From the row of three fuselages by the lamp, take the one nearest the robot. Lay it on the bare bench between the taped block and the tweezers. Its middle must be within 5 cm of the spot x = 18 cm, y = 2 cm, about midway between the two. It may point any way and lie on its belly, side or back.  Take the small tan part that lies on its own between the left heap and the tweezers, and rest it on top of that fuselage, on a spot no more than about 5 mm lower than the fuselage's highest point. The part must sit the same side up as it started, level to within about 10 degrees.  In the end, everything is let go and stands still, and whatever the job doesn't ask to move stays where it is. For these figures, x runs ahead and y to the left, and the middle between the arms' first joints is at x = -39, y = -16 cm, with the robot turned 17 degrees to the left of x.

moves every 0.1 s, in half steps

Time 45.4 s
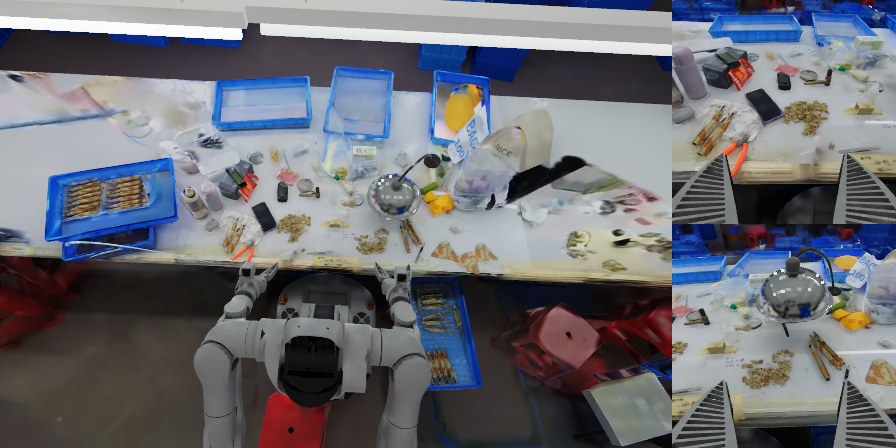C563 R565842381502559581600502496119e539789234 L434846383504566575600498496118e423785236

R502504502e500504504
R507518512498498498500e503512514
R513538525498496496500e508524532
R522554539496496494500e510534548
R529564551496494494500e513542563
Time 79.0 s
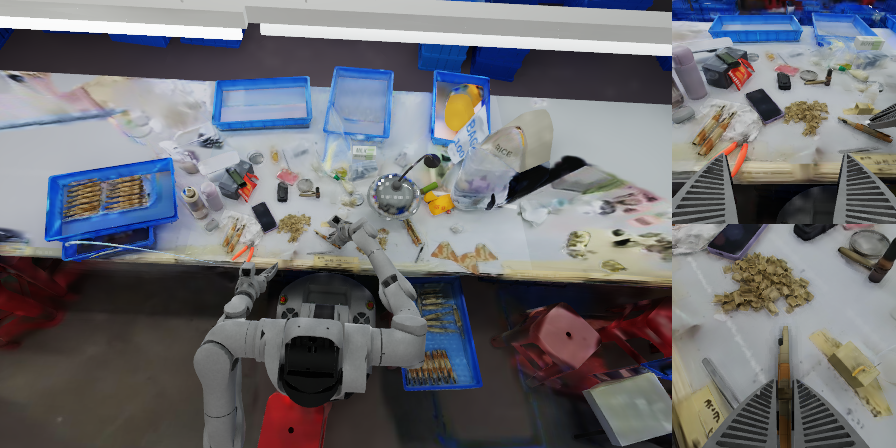C563 R502893434458586529558500582015e550792330 L434846383504566575600498496118e423785236

R498508500
R498508500
R498508500
R498506500
R498506500
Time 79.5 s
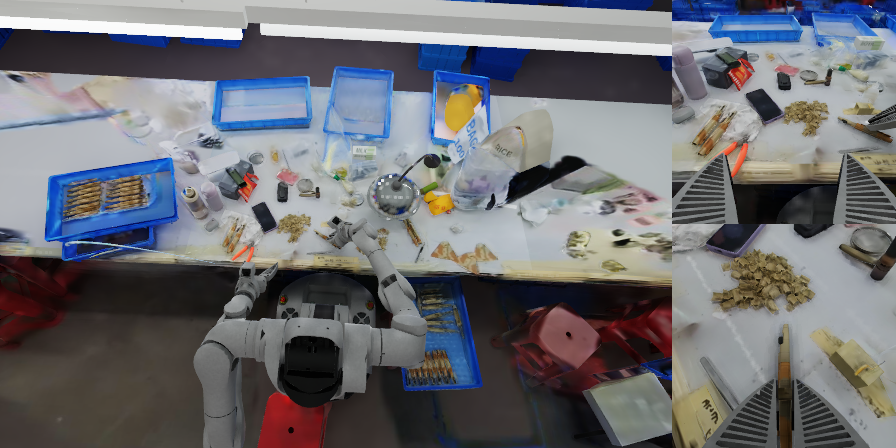C563 R502895434458586529558500582015e549792330 L434846383504566575600498496118e423785236

R500506500
R500504500
hold
hold
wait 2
R498500502500502500524
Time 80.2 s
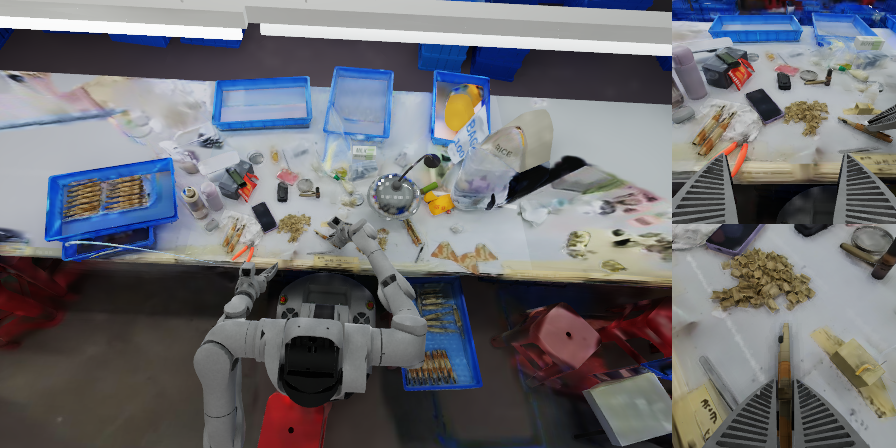C563 R502896434458586529558500582020e549792330 L434846383504566575600498496118e423785236

R498500500500502500524
R500500498498500500513
hold
R502492500
R498486498
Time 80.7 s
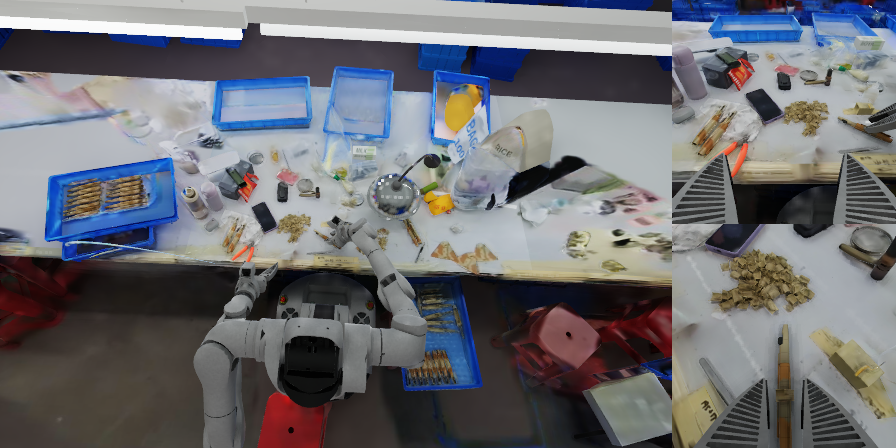C563 R502895435458586529558500582037e549792330 L434846383504566575600498496118e423785236

R506454496
R513428489
R529424479
R543428474
R533462480
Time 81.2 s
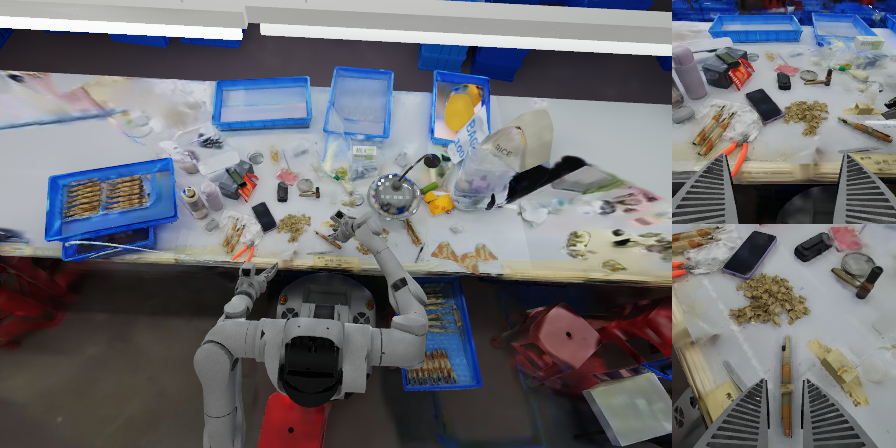C563 R505877432457586529557501582037e558794327 L434846383504566575600498496118e423785236

R518494493
R506504496
R506504496
R506504496
R506504496
R504504496
R504504496
R504502498
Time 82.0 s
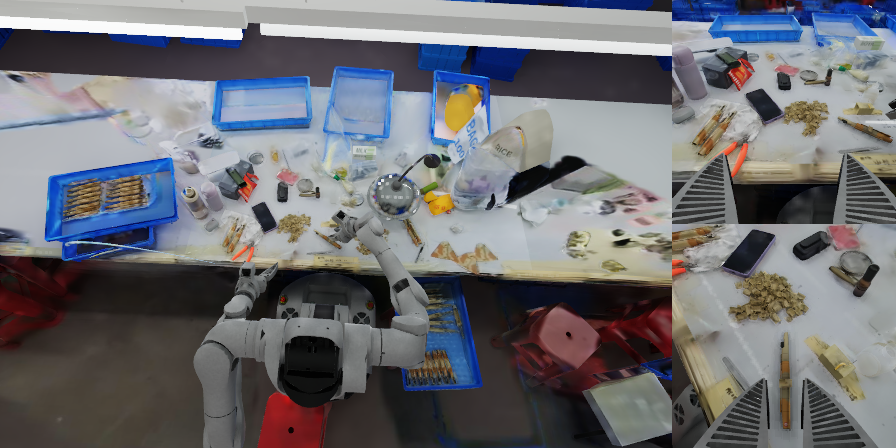C563 R506877431458586529558501582037e560794326 L434846383504566575600498496118e423785236

hold
hold
hold
hold
hold
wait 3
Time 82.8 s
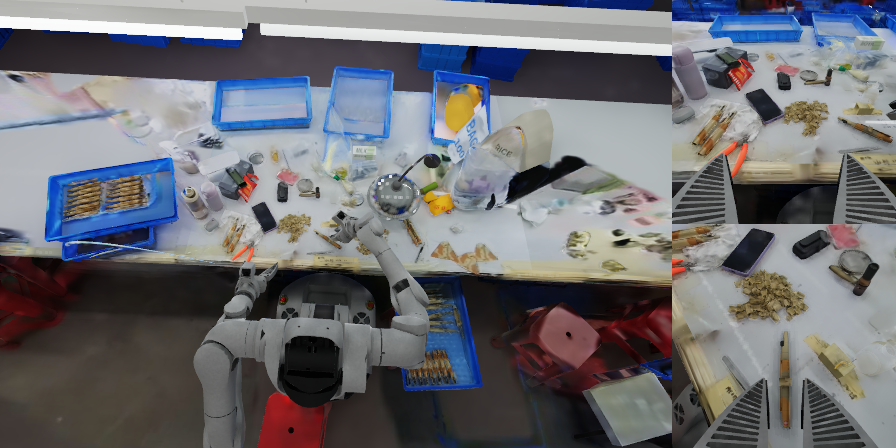C563 R507877431458586529558501582037e560794326 L434846383504566575600498496118e423785236

hold
hold
hold
hold
hold
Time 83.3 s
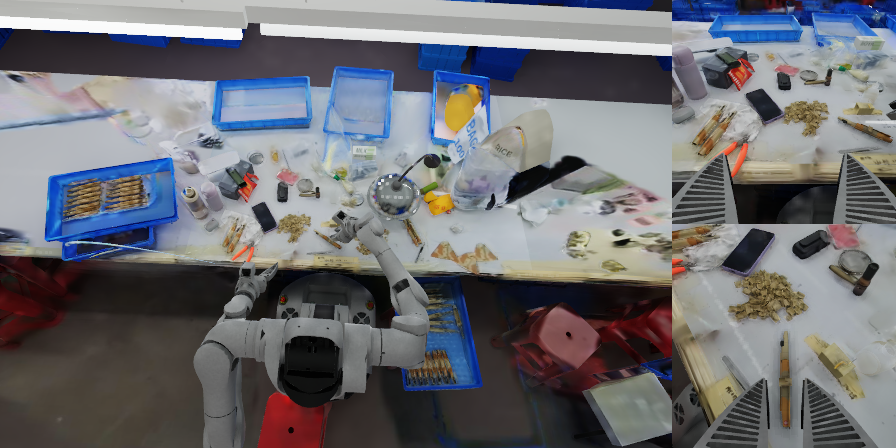C563 R507877431458586529558501582037e560794326 L434846383504566575600498496118e423785236

hold
hold
hold
hold
hold
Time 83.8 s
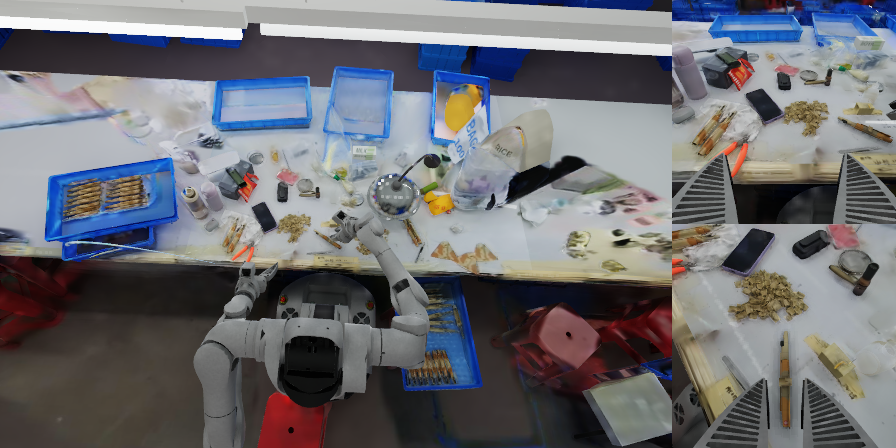C563 R507877431458586529558501582037e560794326 L434846383504566575600498496118e423785236

done
